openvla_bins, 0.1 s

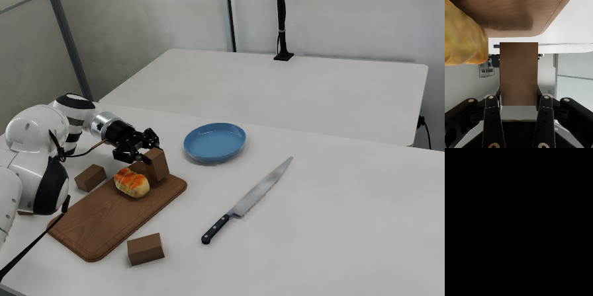R -186 22 1139, 77 42 -49, 64 -50 58, 46. Camera 738, -12 -82 -56

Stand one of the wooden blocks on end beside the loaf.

128 128 128 128 128 128 17
